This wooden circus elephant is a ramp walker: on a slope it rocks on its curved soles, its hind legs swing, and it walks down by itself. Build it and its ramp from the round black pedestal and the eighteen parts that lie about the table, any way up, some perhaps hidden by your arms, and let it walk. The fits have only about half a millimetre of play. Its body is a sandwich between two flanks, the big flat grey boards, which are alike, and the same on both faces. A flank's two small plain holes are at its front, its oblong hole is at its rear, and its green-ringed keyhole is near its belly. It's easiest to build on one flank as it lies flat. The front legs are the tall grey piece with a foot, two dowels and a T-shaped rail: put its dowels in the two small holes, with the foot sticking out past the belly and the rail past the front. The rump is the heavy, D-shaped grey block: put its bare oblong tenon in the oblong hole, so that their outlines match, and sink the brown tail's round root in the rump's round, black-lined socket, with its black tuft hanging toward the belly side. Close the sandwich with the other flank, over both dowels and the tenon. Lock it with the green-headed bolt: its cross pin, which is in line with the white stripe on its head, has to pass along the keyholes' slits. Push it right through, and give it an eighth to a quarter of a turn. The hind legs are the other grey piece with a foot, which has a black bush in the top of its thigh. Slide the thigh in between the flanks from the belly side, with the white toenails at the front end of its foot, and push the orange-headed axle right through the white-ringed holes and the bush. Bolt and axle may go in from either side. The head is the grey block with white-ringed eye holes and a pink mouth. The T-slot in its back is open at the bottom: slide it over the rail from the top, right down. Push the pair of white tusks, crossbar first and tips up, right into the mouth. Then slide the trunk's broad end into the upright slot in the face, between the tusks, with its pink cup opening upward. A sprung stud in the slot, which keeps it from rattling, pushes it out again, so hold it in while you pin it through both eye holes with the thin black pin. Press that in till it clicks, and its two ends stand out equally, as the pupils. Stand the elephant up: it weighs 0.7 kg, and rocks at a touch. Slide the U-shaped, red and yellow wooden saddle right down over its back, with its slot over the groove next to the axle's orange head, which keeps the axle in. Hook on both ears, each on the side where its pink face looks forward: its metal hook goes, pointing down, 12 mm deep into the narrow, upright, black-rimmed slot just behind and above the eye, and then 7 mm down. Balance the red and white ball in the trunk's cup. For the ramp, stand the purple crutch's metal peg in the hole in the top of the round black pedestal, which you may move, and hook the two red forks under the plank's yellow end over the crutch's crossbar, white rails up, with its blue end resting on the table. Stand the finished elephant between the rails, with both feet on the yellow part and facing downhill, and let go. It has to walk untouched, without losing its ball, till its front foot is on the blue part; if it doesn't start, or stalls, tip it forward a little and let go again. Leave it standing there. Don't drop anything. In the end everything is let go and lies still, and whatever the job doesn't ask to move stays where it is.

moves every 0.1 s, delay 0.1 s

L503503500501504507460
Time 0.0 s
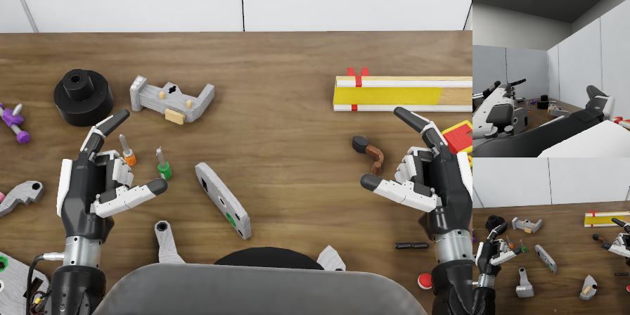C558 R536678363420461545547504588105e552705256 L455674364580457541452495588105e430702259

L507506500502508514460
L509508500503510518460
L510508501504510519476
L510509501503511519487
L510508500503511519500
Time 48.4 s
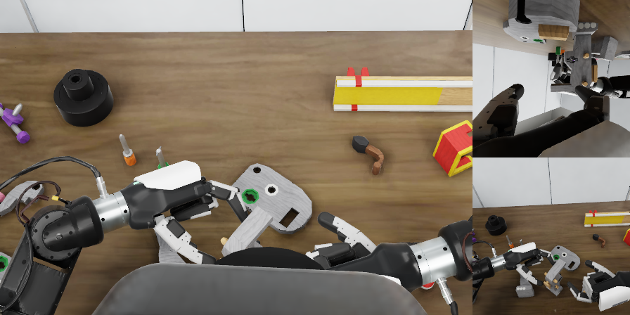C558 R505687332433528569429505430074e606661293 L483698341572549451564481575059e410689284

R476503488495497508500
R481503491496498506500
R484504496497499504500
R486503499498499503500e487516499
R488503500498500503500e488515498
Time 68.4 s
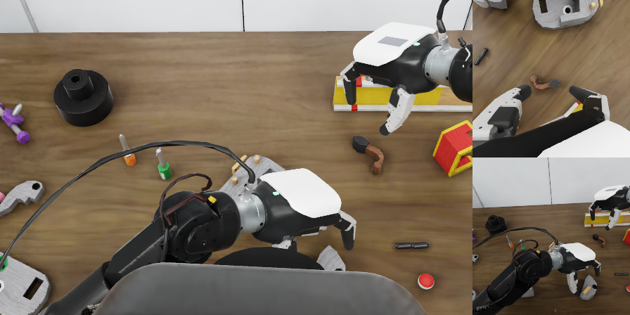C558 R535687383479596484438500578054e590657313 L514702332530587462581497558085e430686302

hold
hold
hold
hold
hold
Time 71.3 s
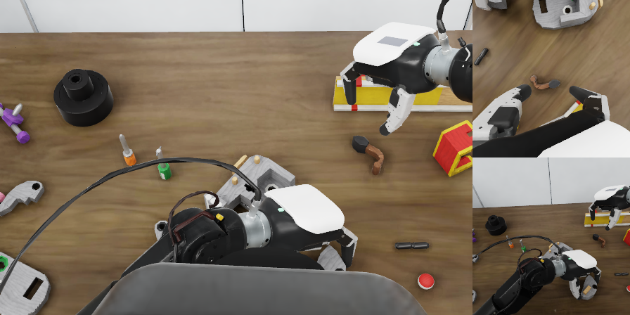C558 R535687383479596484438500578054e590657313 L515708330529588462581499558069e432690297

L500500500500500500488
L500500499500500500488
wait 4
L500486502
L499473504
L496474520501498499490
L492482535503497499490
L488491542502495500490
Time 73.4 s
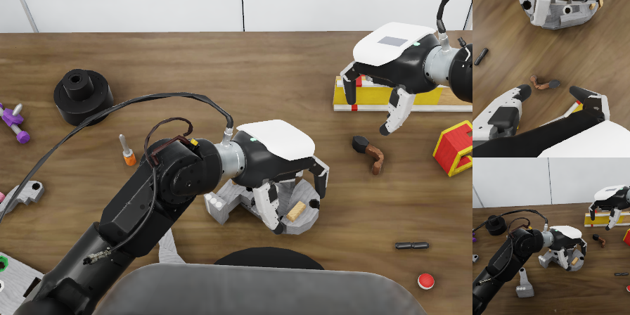C558 R535687383479596484438500578055e590657313 L508702354533587463576499565069e431680309

L495498511
L497499508501499499490
L498500506
L498501504
L498500503
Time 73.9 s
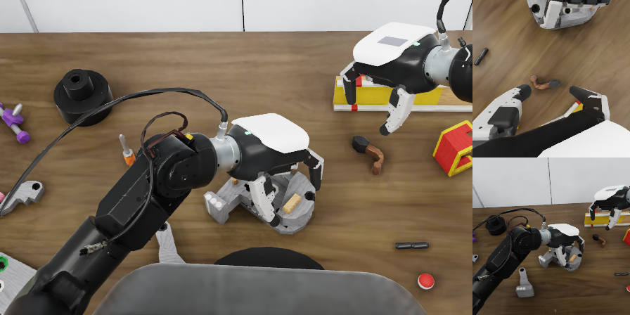C558 R535687383479596484438500578055e590657313 L507703357533587465575498566069e429679310

L499499502
L499498502
L499497502
L499497502
L499497502
L500498502
L500498502
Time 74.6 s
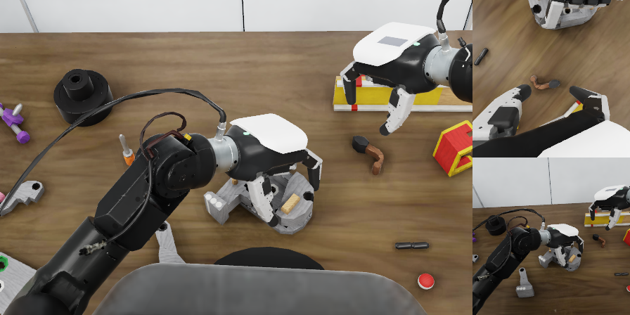C558 R535687383479596484438500578055e590657313 L506703357534587465575498566069e429679310

L500498501
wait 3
L501502499
L502505498499501500490
L502506498
L500509499
L501509499
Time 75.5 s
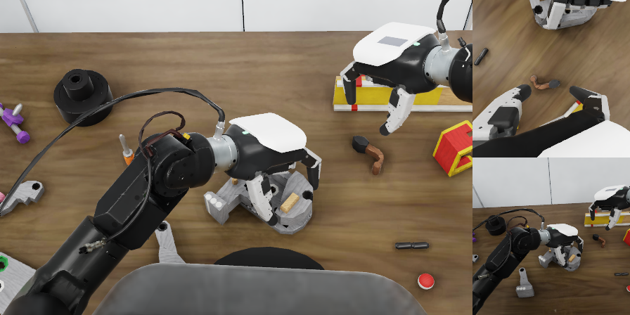C558 R535687383479596484438500578055e590657313 L506704358534587465575497566069e429679310

L501509499
L501507498
L501505498
L501503499
L501503499
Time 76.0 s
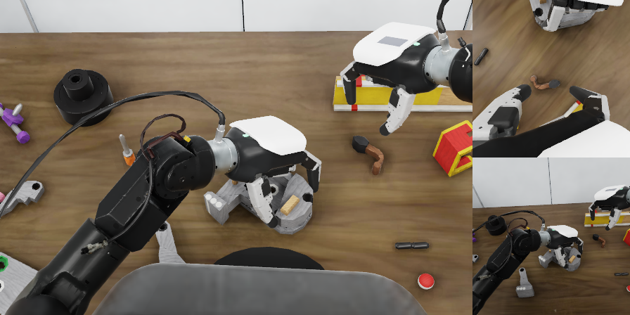C558 R535687383479596484438500578055e590657313 L506705357534587464576498566069e429679309

L500503499
L500502499
L500502499
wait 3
L500502500
L500504499
L500503499
hold
hold
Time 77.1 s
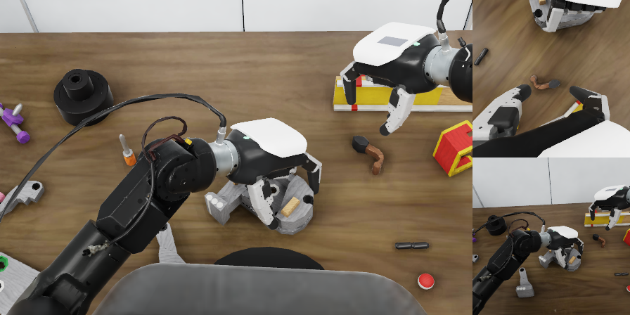C558 R535687383479596484438500578055e590657313 L506707357534587464576498566069e429680309

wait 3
L501502500
L501505499
L501504499
L500503499
hold
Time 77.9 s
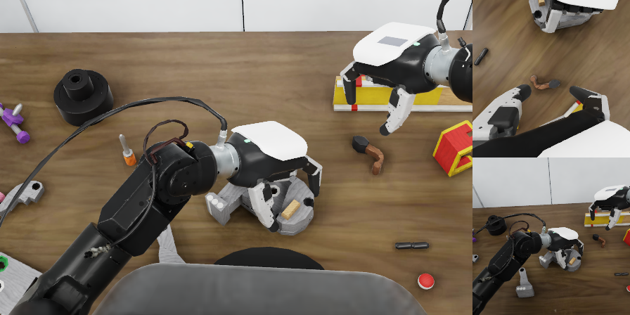C558 R535687383479596484438500578055e590657313 L507708357534587464576498565069e430680308

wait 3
L500501500501500501526
L500500500501500501526
L500501500500500501513
L499501500499500500505
hold
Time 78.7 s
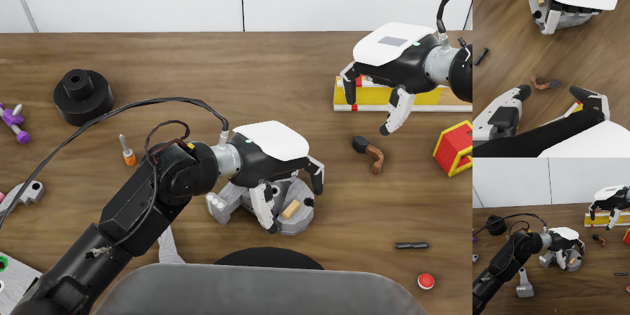C558 R535687383479596484438500578055e590657313 L507708357534587465576497565079e429680309

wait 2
L495488505
L491475510
L491479511
L495488508
L499497502
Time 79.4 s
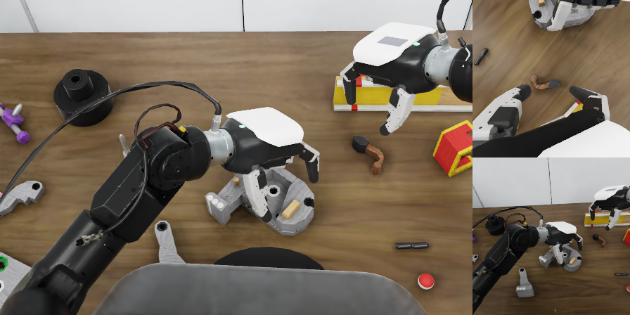C558 R535687383479596484438500578055e590657313 L505702360534587465576497565080e429677311

hold
hold
R500485500 L504491501507503502460
R500470501 L510482502514507504460
R500459502500501500500 L514481503519509505474
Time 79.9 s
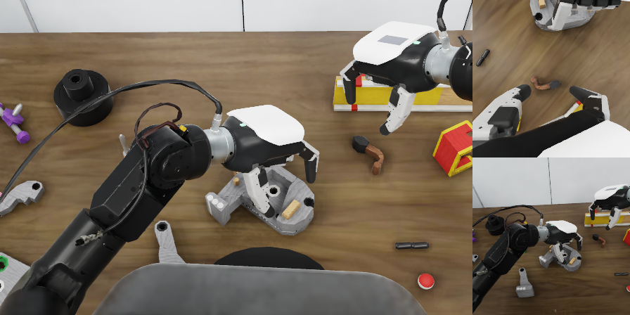C558 R535683382479596482438501578055e590655314 L506700360530590470578495562044e429677312

R500455503 L515483504520510505500
R500470503 L510491501512507503500
R500486502 L510494501512507503500
R501498500 L512494503516507503500
R501501499e505495499 L515493502518509504500
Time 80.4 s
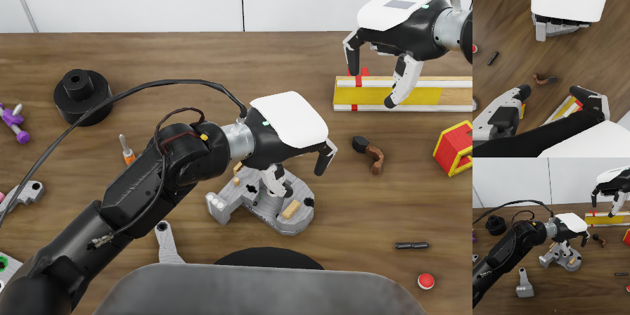C558 R535671384479596484439499579055e591649316 L510695361523597489585486551039e430674314

Re505494499 L516493501518510504500
R502501500 L516495501519511505500
L516496501519511505500e499489509
L516498500518510505500e498488509
L515499501519510505500
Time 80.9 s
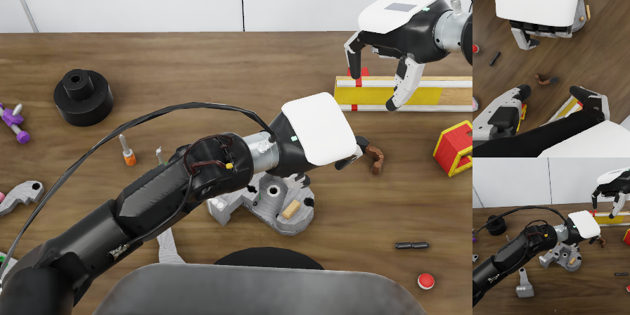C558 R535672383479596483439500579055e592648316 L518693362517597519593478529039e431672317

L513501503518509505500
L514502502518510505500
L514504501518510505500e501490508
L515505500517510505500e502489509
L514507501518510506500
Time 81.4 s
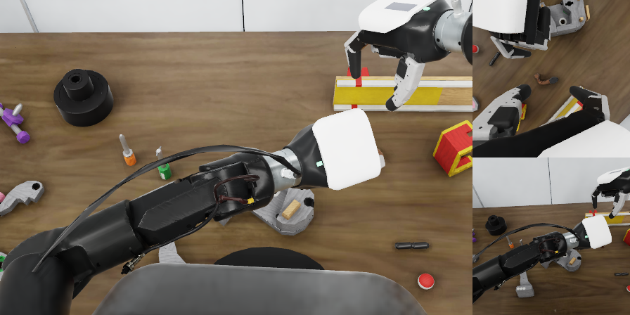C558 R535672383479596483439500579055e592647316 L525693364516589543597477510039e432669319

L513508504518509506500
L513510503518509505500
L515510501517509505500
L515512501517509505500
L515513502517509505500
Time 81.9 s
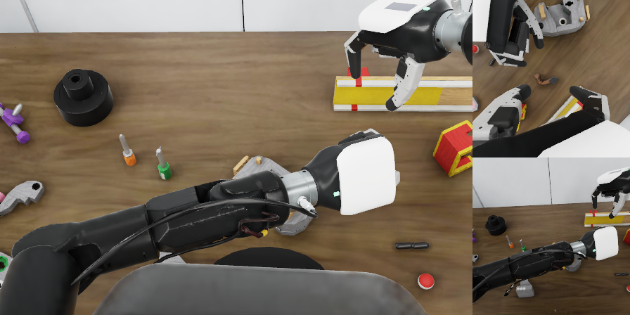C558 R535672383479596483439500579055e592647316 L531696366518570569598487488039e435668320

L515516502517509505500
Re503495500 L514517501517509505500
Re503495500 L509513500510506503500
L506512502505503502500
L504509506504502501500
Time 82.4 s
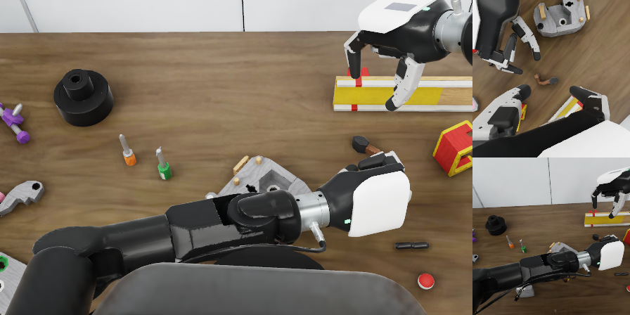C558 R535672383479596483439500579055e592646316 L536702367523555581597496475039e439669320

L504510506503502501500
L504509504503502501500
L504507504503501501500
L504507503503502501500
L504507503503502501500
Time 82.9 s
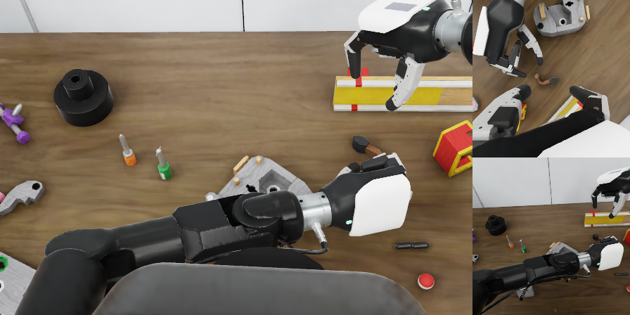C558 R535672383479596483439500579055e592646316 L537706369524552582596498473039e442670320

L503506504503502501500
L503504502
L502501500
L502499499
hold
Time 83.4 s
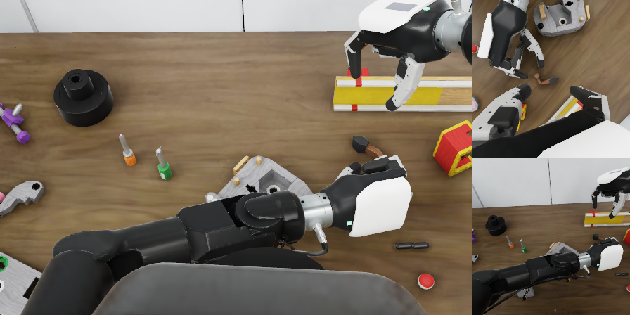C558 R535672383479596483439500579055e593646316 L538708370525550583596499472039e444670319

hold
L502502504
L503504507
L503505509
L502504509
L502502506
L502501506
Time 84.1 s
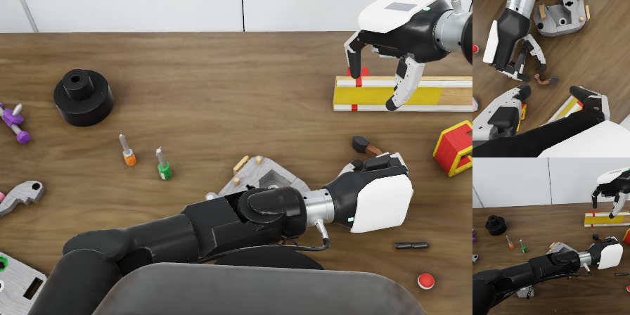C558 R535672383479596483439500579056e593646316 L539710373525549583596500471039e447670319

L502502507
L503502508e509504496
L502501506500500499482e506504496
L501500502500499499482
L499503500499499500494
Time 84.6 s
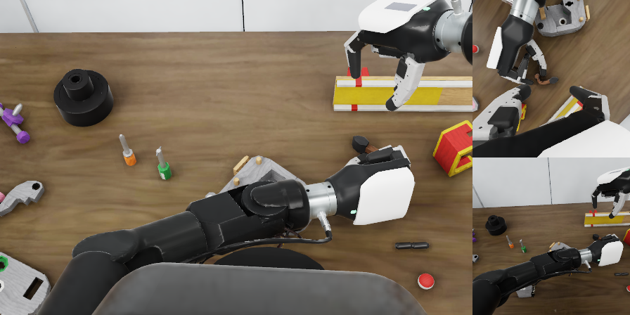C558 R535672383479596483439500579056e593646316 L541710376526548584596499470023e450671319

L499502500
hold
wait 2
L499501500500500500491
L500501500500500500491
hold
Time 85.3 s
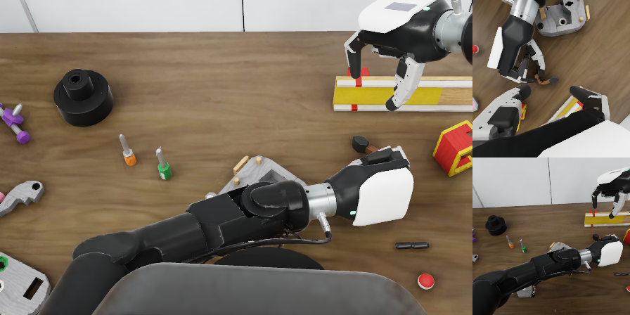C558 R535672383479596483439500579056e593646316 L541710376526548584596499471014e450671319

hold
hold
hold
L499500500500500500490
L500500500500500500490
L500500500500500500494
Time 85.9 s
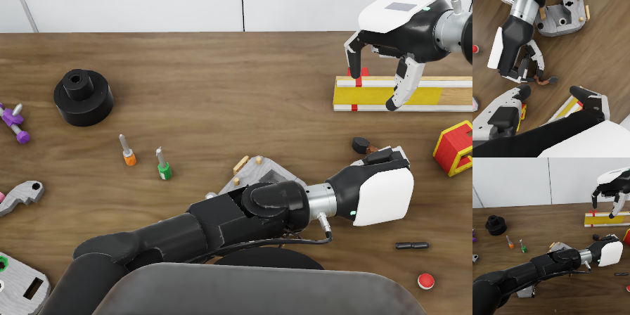C558 R535672383479596483439500579056e593645316 L541710376526549584596499471011e449671319

L499500500500500500494
L500500500500500500494
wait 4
R500480500 L500486500
R499460501 L499472499499499500494
R500450502 L499471498494496499494
R500450504502500501500 L500476498491494499494
R500460503 L500484496491494500494
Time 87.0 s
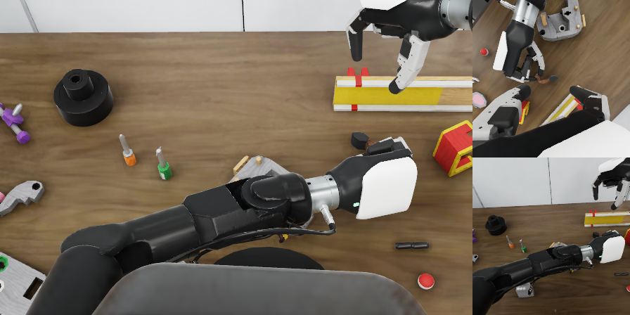C558 R535660383479596482438501579056e592639318 L540704375522554581597498475011e447669320

R500477502e503478502 L500488495489493499494
R501490501e506484499 L499489494486491499494
R504499502 L499490494484489499494
R502501501 L500489494485490499494
R500501500 L501489493485490499494e505488508
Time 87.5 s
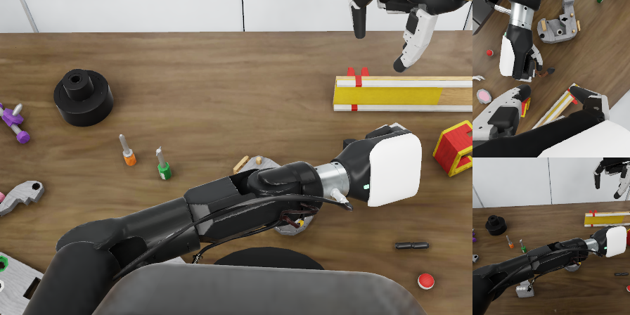C558 R535652383478596483438500579056e593631319 L537701372508574566600494495011e447667322

L502490493485490499494e506486509
Re504494498 L501490495486490500494
Re504493498 L499492495486490500494
R502500501 L500492494485490499494
L502492494485490499494e509489506
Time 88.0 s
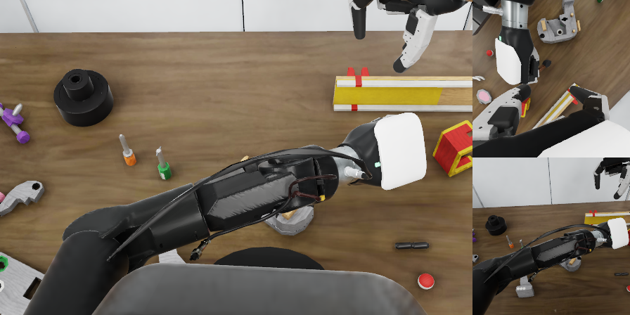C558 R535652383478596483438500579056e594630319 L536699369498589546599496513011e450664323

L501493494485489499494e509488506
L500492496486489499494
L499495496485489499494
L500496496484489499494
L500496496484488499494
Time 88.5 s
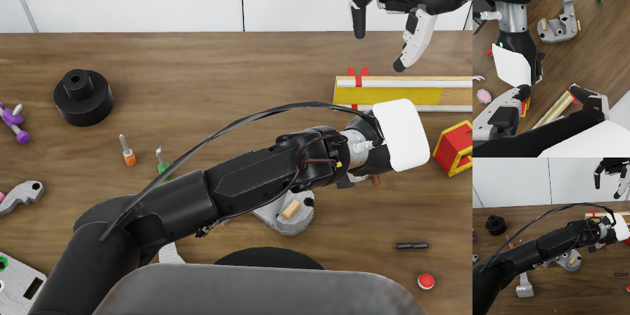C558 R535652383478596483438500579056e594629319 L535698365492598518595502531011e454661325

Re503495498 L500496496484488500494
Re503494498 L500497495484489499494
L500497495484489499494
L499498495484488499494e507490504
L499499495484488500495e507488505
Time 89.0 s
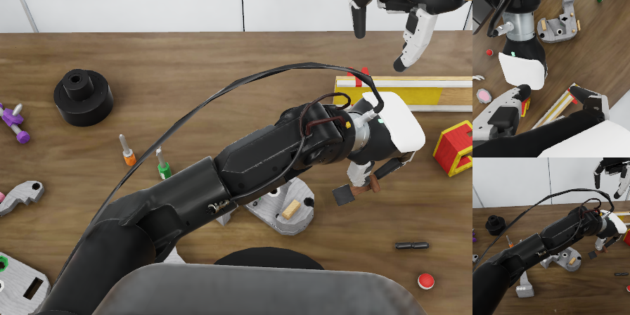C558 R535651383478596483438500579056e595628318 L534698362492599488588513547011e459659325

L498499497485489501495
L497501496484489501495
L499501495484489499495
L499501495484488499495
L498502494483488500495e505491503
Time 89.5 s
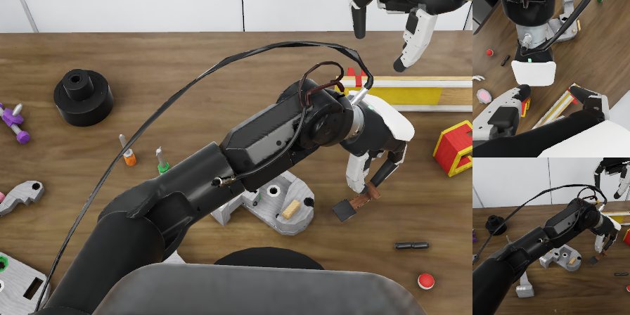C558 R535652383478596483438500579056e595628318 L532700359497591458576530557011e462656326

L499504494483489500495e505490504
L498508499490493501495
L497511501496496501495
L500510499498498500495
L502509498498499500495
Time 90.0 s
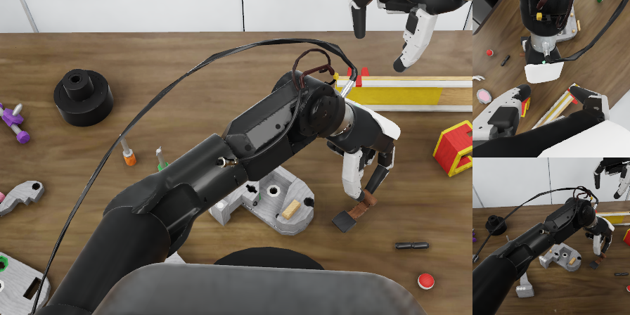C558 R535652383478596483438500579056e595628318 L531703357502582443570539560011e464654326

L501509498
L501508498498499500495e499498501
L501508498e499497502
L498508500
L498503503
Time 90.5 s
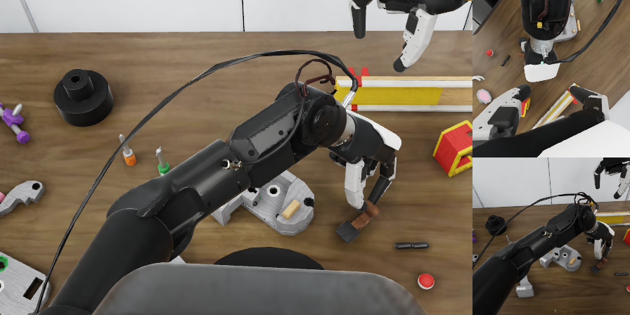C558 R535652383478596483438500579056e595628318 L532707355502580441570541559011e464655326

hold
hold
hold
hold
L500502501
L500505502500501499495
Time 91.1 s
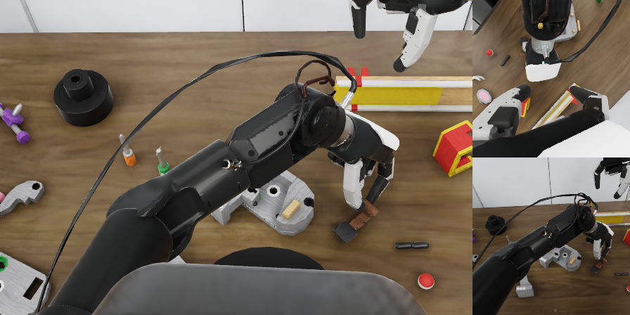C558 R535652383478596483438500579056e595628318 L532707356502581441569541559011e464655326

L500505501
L500506500
L501507500501502499495
L501505499
L500503498
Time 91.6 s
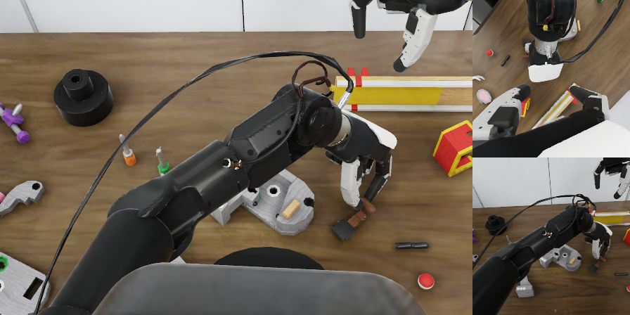C558 R535652383478596483438500579056e595628318 L532710357503581442570540559011e464655326

L500502499
hold
L500501499500500500528
L500501499500500501528
L500501499500500500516
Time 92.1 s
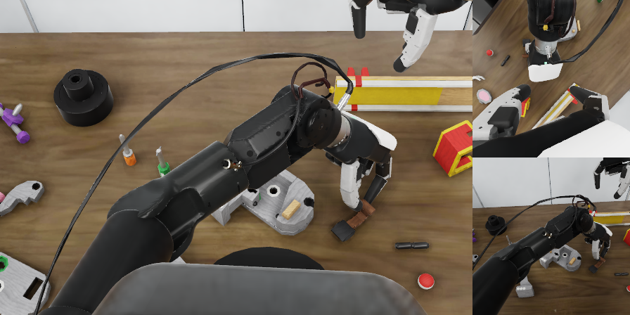C558 R535652383478596483438500579056e595628318 L531710357503581442570540559023e464655326

L500501499500500500505
hold
hold
hold
L500488509
L499477517
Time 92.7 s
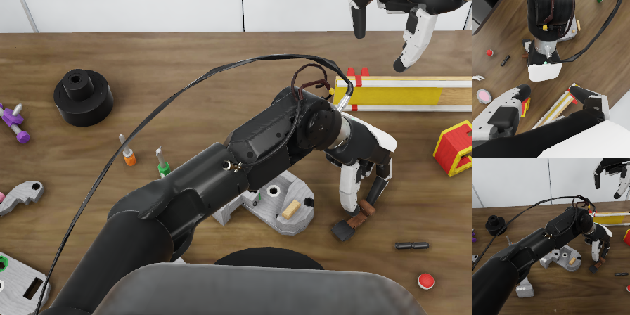C558 R535651383478596483438500579056e595628318 L531710357503581442570540559025e465655326

L500479514
L501488507
L501497501
hold
hold
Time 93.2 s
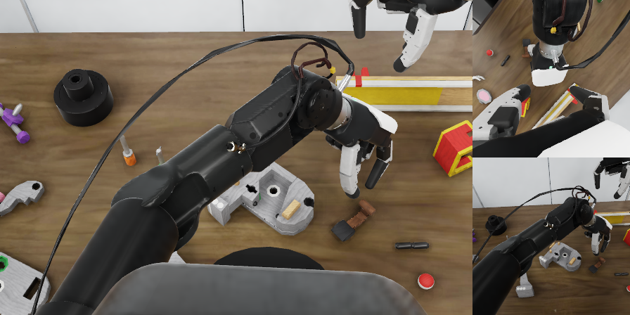C558 R535652383478596483438500579056e595628318 L531705362503582443570540560025e466651327

L501498499
hold
hold
hold
hold
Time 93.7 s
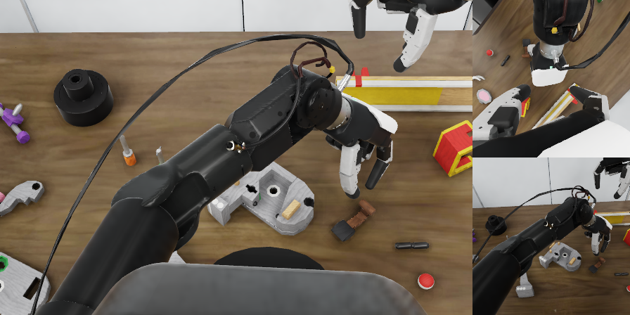C558 R535651383478596483438500579056e595628318 L532705361503582442570540559025e466651327

hold
L499495497507503503540
L499489495514505506540
L499488494518507507537
L499491493519507507521
L497496492519507507512
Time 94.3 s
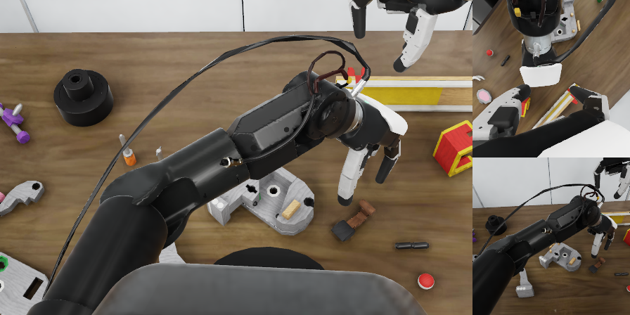C558 R535652383478596483438500579056e595628318 L532700360493592461572532562074e463651328

L497497491518507507505
L497498491518507508500
L498498492518507508500
L499499491517507507500
L501501489516507506500
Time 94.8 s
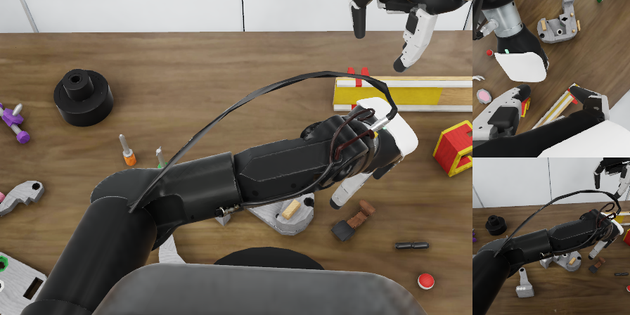C558 R535652383478596483438500579056e595628318 L529697359478597495575520563075e460653328

L502503486516507506500
L502504487516507506500
L501505487516507506500
L500505488516507507500
L500507488516507507500
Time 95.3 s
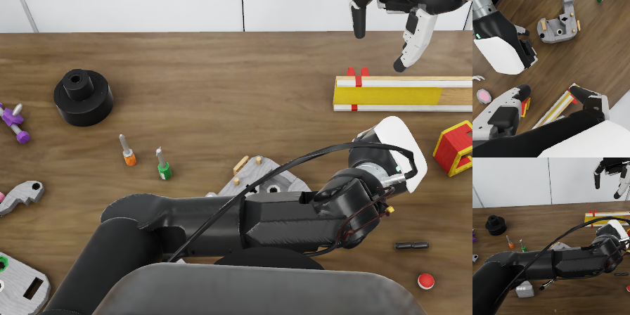C558 R535652383478596483438500579056e595628318 L529697357469592524579511560075e461660324

L501507488516507507500e502524485
L500509488516507507500e500530480
L500513486515507507500
L500516487510505505500
L501516490505503503500
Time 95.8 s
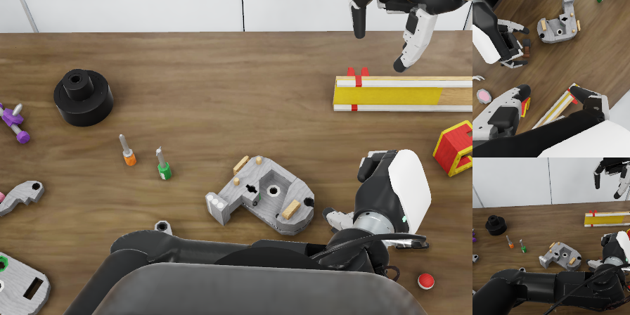C558 R535652383478596483438500579056e595628318 L528700353464576554585503553075e461671317

L501512495503502501500e498523480
L501510497503502501500e498525478
L500513495501501500500
L500512495502501500500
L501508497503501500500e500517483
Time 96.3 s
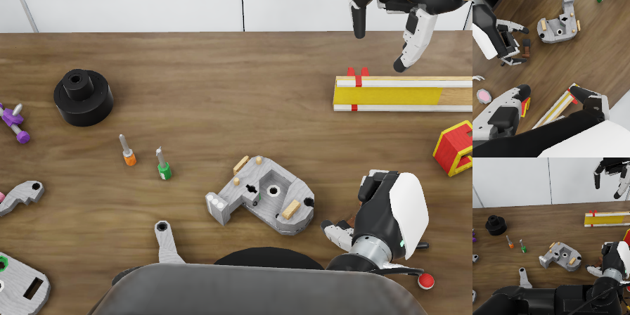C558 R535652383478596483438500579056e595628318 L528704352463572559586502551075e460678310

L502505497e501514485
L501505496
L501501499
hold
hold
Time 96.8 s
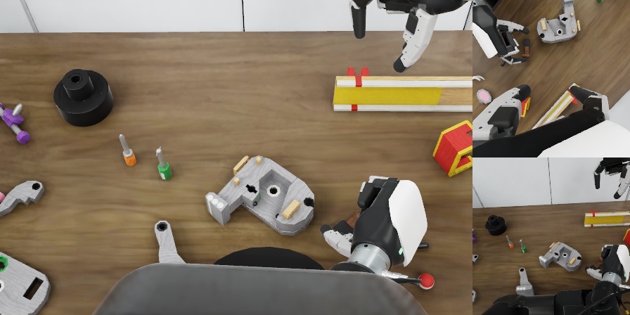C558 R535651383478596483438500579056e595628318 L528705352463571560586502551075e460682307

hold
hold
hold
hold
L500505500
L499510501500499500500
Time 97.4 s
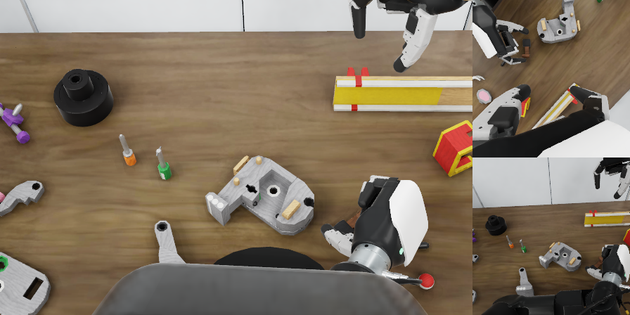C558 R535651383478596483438500579056e595628318 L528705352464571561586501550075e460683306

L498512500e503513484
L499511500500498500500e504514482
L499511498
L499510499
L499508500499499500500
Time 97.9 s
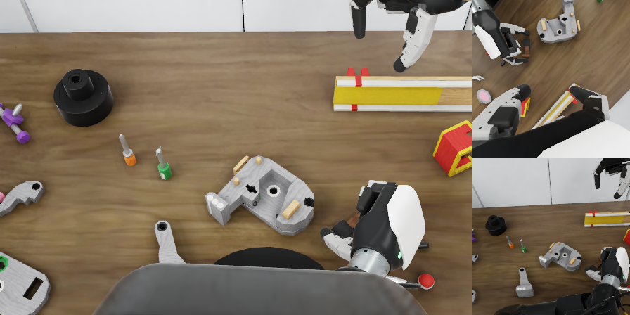C558 R535651383478596483438500579056e595628318 L528710352463571560586501552076e460686301

L499508500e503507488
L499506500e504508488
L499505498499498500486
L499503499499498500486
L500500500499499500494
